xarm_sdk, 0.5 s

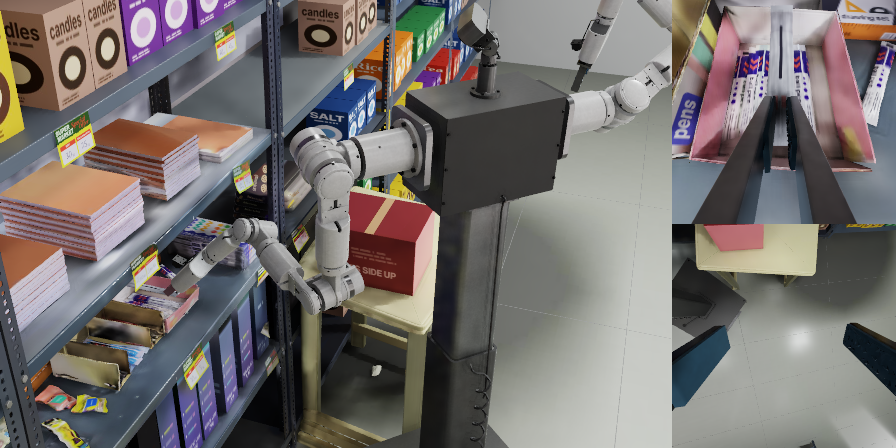R 260 -497 544, 28 2 -96, 61 -78 16, 94. L 409 655 84, 49 50 -72, 70 -71 -2, 8. Base. Head 54 46. Camera -1432 1029 1348, 78 -36 -50, -42 -91 0
right.set_servo_cartesian([259.6, -497.0, 543.7, 170.4, -13.1, 40.2])
right.set_gripper_position(850)
left.set_servo_cartesian([409.1, 654.6, 84.3, -178.4, -44.2, 43.5])
left.set_gripper_position(73)
base.move(0.0, 0.0, 0.0)
head.move(54.3, 45.7)

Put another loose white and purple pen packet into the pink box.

right.set_servo_cartesian([259.6, -497.0, 543.9, 170.4, -13.1, 40.2])
left.set_servo_cartesian([404.3, 657.6, 81.8, -178.6, -44.1, 44.5])
left.set_gripper_position(0)
base.move(0.0, 0.0, 0.2)
head.move(54.2, 45.7)
